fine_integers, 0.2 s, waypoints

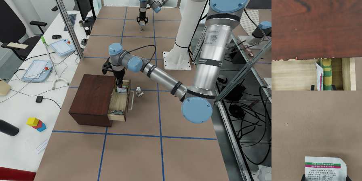R 360 -581 52, 0 0 -100, -100 1 0, 70. L 509 510 225, 0 0 -100, -11 -99 0, 33. Camera 383 1111 1008, 2 -58 -82, -100 -4 0
35995,-58056,5219,-22056,22312,9,7011,50874,51027,22511,31340,-1677,-42,3260

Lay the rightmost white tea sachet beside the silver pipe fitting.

35892,-58246,1409,-22059,22320,36,3023,50871,51017,20419,31340,-1695,-78,3212
